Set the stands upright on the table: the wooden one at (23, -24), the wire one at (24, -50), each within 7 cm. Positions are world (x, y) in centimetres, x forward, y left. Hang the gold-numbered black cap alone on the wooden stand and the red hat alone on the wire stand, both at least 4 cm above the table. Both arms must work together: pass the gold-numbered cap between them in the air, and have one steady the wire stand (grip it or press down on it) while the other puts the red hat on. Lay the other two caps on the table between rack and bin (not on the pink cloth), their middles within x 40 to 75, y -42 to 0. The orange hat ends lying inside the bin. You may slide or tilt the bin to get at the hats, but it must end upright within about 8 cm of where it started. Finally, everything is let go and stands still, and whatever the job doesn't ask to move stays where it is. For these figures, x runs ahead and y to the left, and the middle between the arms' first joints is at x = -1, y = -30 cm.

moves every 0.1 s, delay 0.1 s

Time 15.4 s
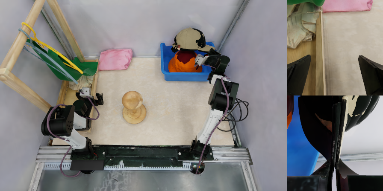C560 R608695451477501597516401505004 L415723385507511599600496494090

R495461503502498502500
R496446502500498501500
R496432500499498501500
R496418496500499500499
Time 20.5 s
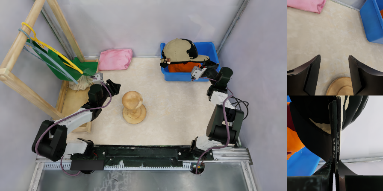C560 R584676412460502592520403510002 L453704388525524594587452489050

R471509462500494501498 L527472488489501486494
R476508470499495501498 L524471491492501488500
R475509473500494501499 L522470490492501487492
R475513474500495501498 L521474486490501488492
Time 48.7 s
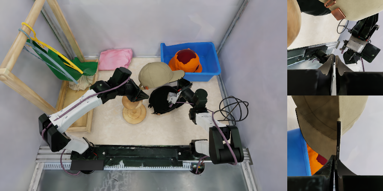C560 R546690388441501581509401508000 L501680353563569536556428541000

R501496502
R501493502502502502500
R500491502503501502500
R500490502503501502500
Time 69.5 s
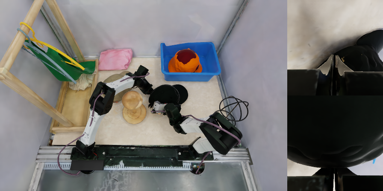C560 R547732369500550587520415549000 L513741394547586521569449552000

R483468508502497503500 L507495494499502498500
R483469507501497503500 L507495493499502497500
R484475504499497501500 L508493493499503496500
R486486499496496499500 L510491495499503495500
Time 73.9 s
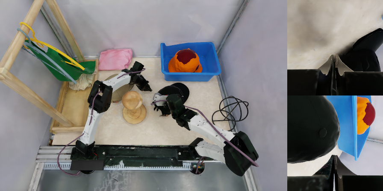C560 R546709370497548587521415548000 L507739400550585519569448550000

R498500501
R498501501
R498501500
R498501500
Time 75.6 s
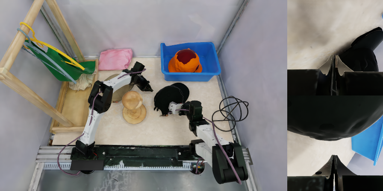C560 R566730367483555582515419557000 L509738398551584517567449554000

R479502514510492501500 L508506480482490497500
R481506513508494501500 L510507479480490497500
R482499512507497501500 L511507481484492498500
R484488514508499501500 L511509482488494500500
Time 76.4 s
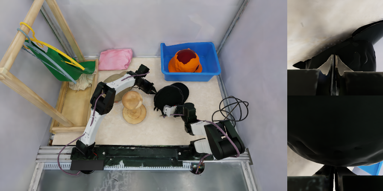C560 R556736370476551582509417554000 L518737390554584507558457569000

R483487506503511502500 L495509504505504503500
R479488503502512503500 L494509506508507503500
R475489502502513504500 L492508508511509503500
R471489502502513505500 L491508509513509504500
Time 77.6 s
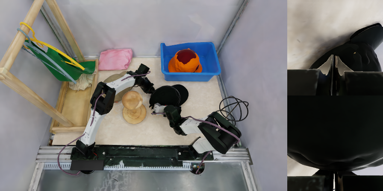C560 R548734367503550586517415549000 L515738394551584517570448549000

R474487510503496508500 L495504499504502503500
R475487511502495508500 L497503497503502502500
R476487511502495508500 L497502497502502502500
R476487511502495508500 L497502496502501502500
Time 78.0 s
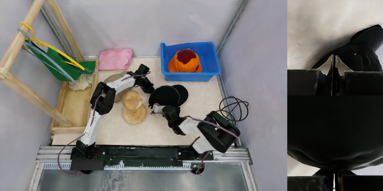C560 R547734366504550586517415549000 L515739395551584519571447546000

R476487511503495508500 L497502496502501502500
R476487511503495508500 L497501496
R476487511503495508500 L497501496
R477488510503495508500 L497500495
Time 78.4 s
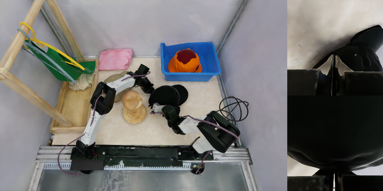C560 R547734367504551586517415549000 L515740395551584520571447546000

R478489508503494508500 L498500495
R480491507503494507500 L500500493
R481492506503494507500 L501500493
R482492506503495507500 L501500493
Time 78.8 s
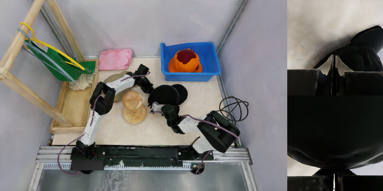C560 R546733367504550586518415549000 L514740396549584522572447545000

R483492506503495507500 L502500493498502500500
R483492506503495507500 L502500494
R483492507503495507500 L502500494
R483492507503495507500 L502500494
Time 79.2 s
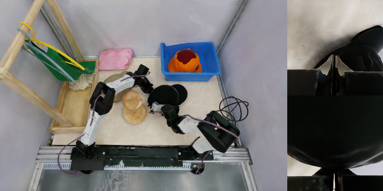C560 R546733367504550586518415549000 L514740395549584522572447544000

R483492507503495507500 L502500495
R483492507503495507500 L502499495
R483492507503495507500 L503499495
R483492507503495507500 L503499496
R483492507503495507500 L503499496
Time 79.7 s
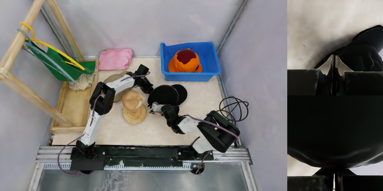C560 R546733367504550586518415549000 L513740395549585521572447545000

R483492507503495507500 L503499496
R483492507503495507500 L503498497
R483492507503495507500 L503498497
R483492507503495507500 L503498498
R483492507503495507500 L503498498
R483491507503495507500 L503498498
R483491507503495507500 L503498499
R483491507503495507500 L503498499
R485491505503495507500 L506498496
R486491503503495507500 L509498493
R486486504503495507500 L509498493
R485481505503495507500 L509498493
R483474506503495507500 L508497494
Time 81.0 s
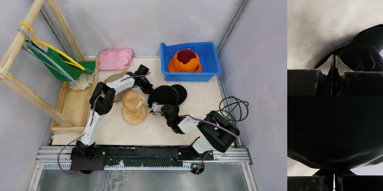C560 R546733367504551586518415549000 L513740394548586520573449545000

R481469509503495507500 L509496496
R480466510503495507500 L509495497
R480466511503495506500 L509495498
R480469511502495506500 L509494498
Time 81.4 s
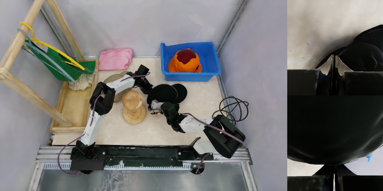C560 R544726369502549587519414548000 L513741394547586520573450546000

R481474509501495504500 L509493498500501497500
R483481507500495504500 L509493498501501497500
R481478508502495506500 L509493498501501497500
R480476509503495507500 L509492499501502496500
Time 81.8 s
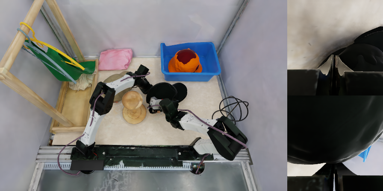C560 R543722370503552586517415550000 L512741394546587520573450546000

R479475510504495508500 L509492499501502496500
R479475510505495508500 L509492500501502496500
R479476510506495508500 L510491500502502496500
R479477510505495508500 L511491500502502496500
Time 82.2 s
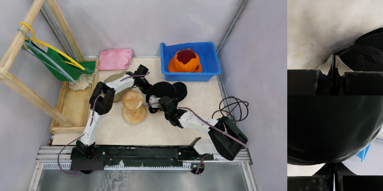C560 R542720371504552585517416551000 L511741394546587519573451547000

R479477510505495508500 L512490500502502496500
R479478510505496508500 L513490500502502496500
R481482508504495508500 L514489501503503495500
R483487505503495507500 L516488502504503494500
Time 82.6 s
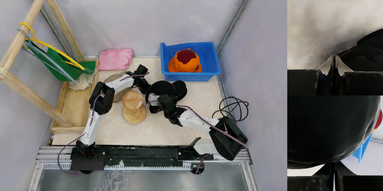C560 R540716373503550586518415549000 L510742393544588517574454549000

R484493502502495506500 L518487505505503493500
R485496501501495505500 L519486506506502493500
R486497500501495505500 L519486507506502493500
R486497500501495505500 L520486507506502493500
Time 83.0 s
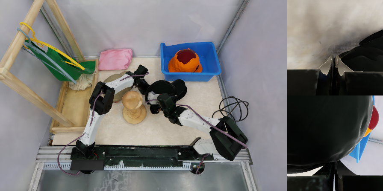C560 R539714374503549587519414548000 L509742392543589516575455549000

R487498500501495505500 L520486507506502492500
R487498500501495505500 L520486508507502492500
R487498500501495505500 L520486508507502492500
R487498500501495505500 L520486508507502492500
R487498500501495505500 L520486508507502492500
R487498500501495505500 L520486508507502492500
R487498500501495505500 L520486508507502492500
R487498500501495505500 L520486508507502492500
R500500500500500500500 L500500500500500500500
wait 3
L501499501
L501499502
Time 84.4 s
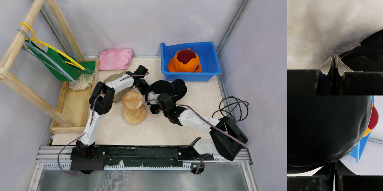C560 R539714374503549587519414548000 L509742392543589515575456550000

R498500501 L499498505
R498500501 L496497507
R498500501 L493496511
R499500500 L491494515
R504497496 L491493518504500499500
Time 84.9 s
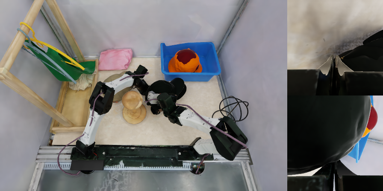C560 R539713375503548587520414547000 L508742390542590512576458550000

R508494491 L491491524505498499500
R511491488 L492491529507497498500
R514490486 L492492532509496498500
R517494486498501497500 L491495535510495499500
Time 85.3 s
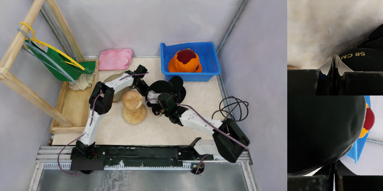C560 R538710374499547588522414546000 L508740387544590505577459549000

R524500486496504494500 L487499537511494502500
R528503487496506492500 L485501539511493503500
R529503487496507491500 L484501540512492504500
R530502487497507492500 L482504539511492504500
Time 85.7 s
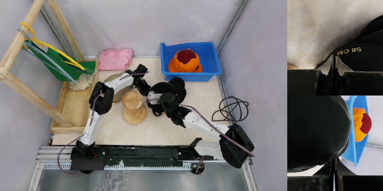C560 R537707372493547588523415547000 L510738386548588504576457548000

R530502488497507492500 L480506538511492505500
R528503489497507492500 L480506539511492505500
R527507491497507491500 L480506539511492505500
R526509493496508491500 L480506539511491506500
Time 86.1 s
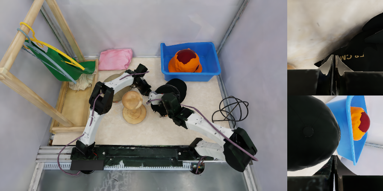C560 R538705371492546588523415547000 L510738386548587503576456548000

R526509493497508491500 L480506539511491506500
R525509493497508491500 L481507537511492506500
R525508494497508491500 L482509533510492506500
R524507494497508492500 L485510525508494506500
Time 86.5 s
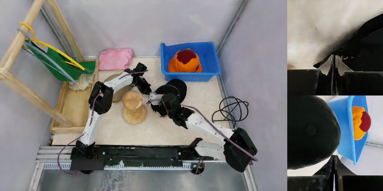C560 R539705370493547588522415548000 L509737391548587508575454548000

R521506495498507493500 L491510514505496505500
R516504497499505495500 L497509505502498504500
R510503498500503497500 L499508500500499503500
R505503499 L500505498
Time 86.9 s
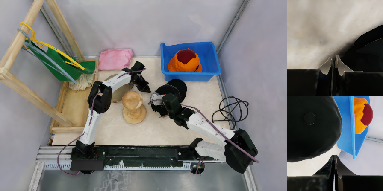C560 R543706369500549587520415548000 L505739396544588515574454549000

R502503499 L501501497
L502498497
L501497498
R498499501 L501497498
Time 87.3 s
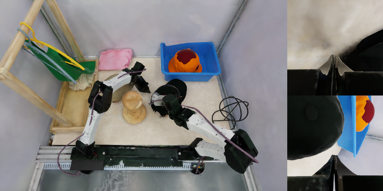C560 R544707368502550587520415548000 L505740396543589516575455549000

R498499501 L501497498
R498499501 L501498498
R498499501 L501498497
R498499501 L501498497
R498499501 L501499497
R498499501 L501499497
R498499501 L501498498
R498499501 L501498498
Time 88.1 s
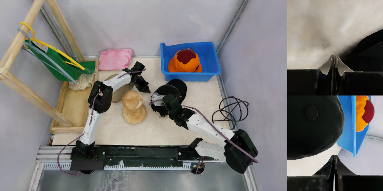C560 R544707368502549587519415548000 L505740396543589515575455549000

L501498499
hold
hold
hold
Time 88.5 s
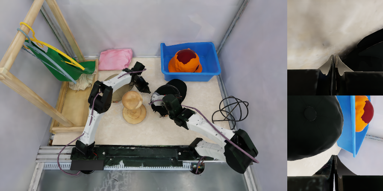C560 R544707369501549587520414548000 L505740396543589515575456549000

hold
R512501500500497500525 L495485504
R524502500500495500525 L490471507
R534503499500492501522 L486459510
R529506506501486502511 L481452508506502502514
R520511514502479502510 L475450506509503504507
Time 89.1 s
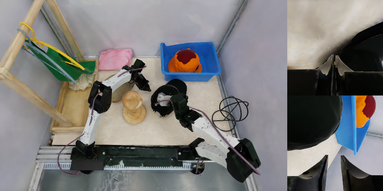C560 R554708368500549587521414547026 L505733397544589515575455549000

R509515517501477502507 L474456502511504505506
R505517521502473502512 L476457501515505506500
R503514525505471503511 L478462500519506507500
R502512525506472504508 L478472498518505507505
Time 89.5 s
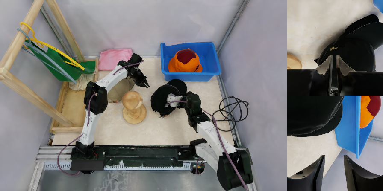C560 R565713373489549587517415550040 L501721397543588521577452543004

R505513525507470504510 L477476495520506508508
R503509526509467504510 L479476498523507507507
R497504521509470504507 L483481501520506506500
R497500523510469504508 L484475500523507504505
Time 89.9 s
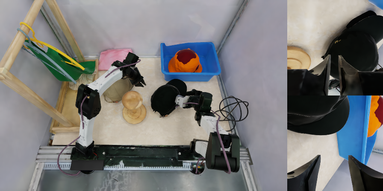C560 R572721378474548584513416553054 L496714395540587529581452534012

R492492529512467504508 L485471500526508504505
R492489526511473503506 L480470494528509504509
R492491515508481502500 L480464494531510503505
R485490503506487502500 L481463495533510502508
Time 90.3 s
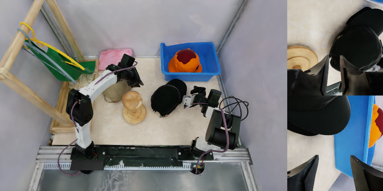C560 R577725386455544578505414551061 L491707391540582540584449520018

R485491501504490502500 L480465496533510502505
R489494501502493502500 L481469495533510502508
R492495501501495502500 L481472495533510502505
R494496502500496502500 L480474494533509502508
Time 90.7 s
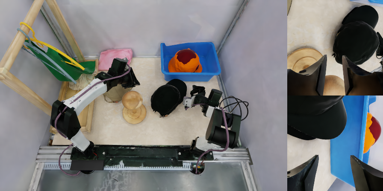C560 R574723386448539576501411546061 L485696384546568557585447495028

R496499501 L480473494533508501505
R497502500 L480474493534508501509
R497506497497500501500 L480474492534508500506
R498507497497500501500 L480476491534507500509
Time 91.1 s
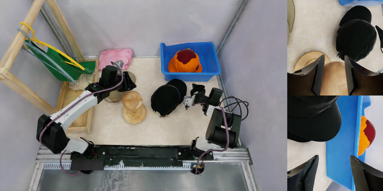C560 R574721387445537575500410544061 L479690377553552567583451473037

R499506498 L479477491534506500506
R500505498 L480478492532506500510
R501504499 L482481493529505499507
R501502499 L485483496526504499505
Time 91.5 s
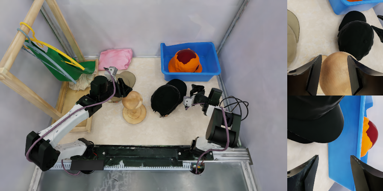C560 R573722387445538574500411546061 L473685371558533575580459456048

L490489500519503500500
L492491501516502500509
L493493501514502500509
L491496499513501500506
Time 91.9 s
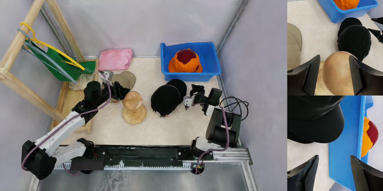C560 R573722387445538574500411546061 L471681369562520576577466446056

L490496498513501499500
L490495498513501499500
L491496498513501499500
L492497499512500500500
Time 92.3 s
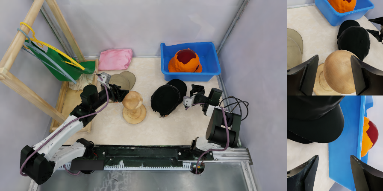C560 R573722387445538574500411546061 L469680366564513576575469442059

L494498502509500500500
L495499504507499500500
L495501506505498500500
L495503505505498501500
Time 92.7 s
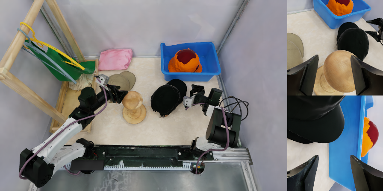C560 R573722387445538574500411546061 L469678365565509575574471439059

L495503505504498501500
L495504505504498501500
L495503505504498501500
L497500504503499500500
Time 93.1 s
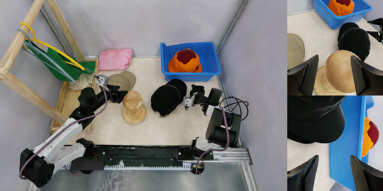C560 R573722386445538574500411546061 L468679366565508576575473439059

L499498503
L500498502
hold
L500502500
